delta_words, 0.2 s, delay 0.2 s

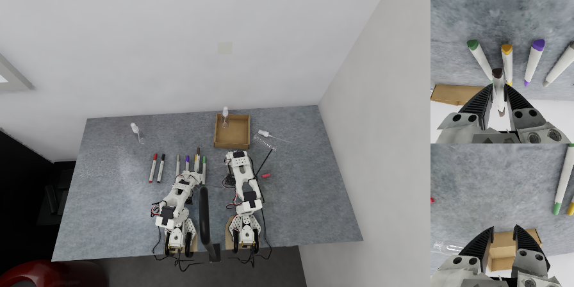R 47 803 351, -5 96 26, -97 -10 20, 24. L -97 845 326, 14 79 59, -99 7 14, 11. Camera 891, -2 88 48, 100 2 0

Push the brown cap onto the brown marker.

R right 27 up 1 away 2 cw 6 close 1 L left 81 down 4 tipnear 8 ccw 3 tipleft 12 close 11
